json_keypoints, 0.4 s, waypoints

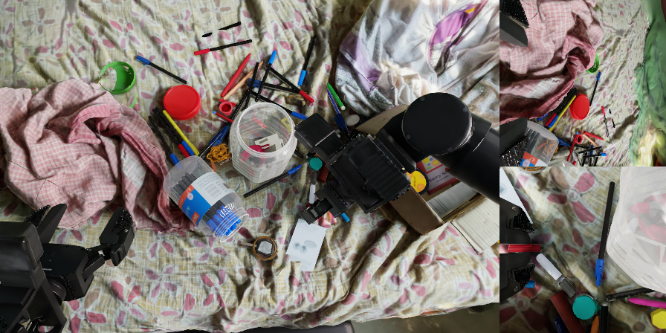R 355 -160 25, -1 19 -98, 54 -83 -16, 10. L 375 225 171, 81 -12 -57, -16 -99 -1, 82. Camera 212 -8 753, 32 -4 -95, -11 -99 0
{"right": {"points": [355.6, -182.2, 143.0, 346.6, -147.5, 27.5, 362.5, -172.0, 22.7]}, "left": {"points": [277.5, 239.8, 238.6, 367.1, 174.4, 170.0, 383.4, 275.5, 171.1]}}

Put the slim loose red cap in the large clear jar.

{"right": {"points": [354.6, -186.2, 188.7, 347.6, -155.4, 72.5, 358.3, -172.0, 69.2]}}
